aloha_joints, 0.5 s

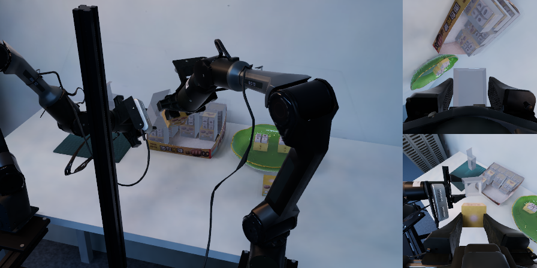R joints 48 72 -56 -2 34 7, 238 -31 245, 43 51 -75, 70 -71 -7, 39. L joints -43 85 -23 -20 -41 50, 305 74 169, 81 -46 -36, 58 55 60, 47. Camera -732 -358 803, 82 23 -52, 26 -96 0
[-0.754, 1.492, -0.400, -0.353, -0.712, 0.871, 0.47, 0.831, 1.256, -0.973, -0.038, 0.587, 0.115, 0.39]

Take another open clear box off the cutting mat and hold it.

[-0.830, 1.469, -0.434, -0.422, -0.688, 0.938, 0.37, 0.831, 1.256, -0.973, -0.038, 0.587, 0.115, 0.29]
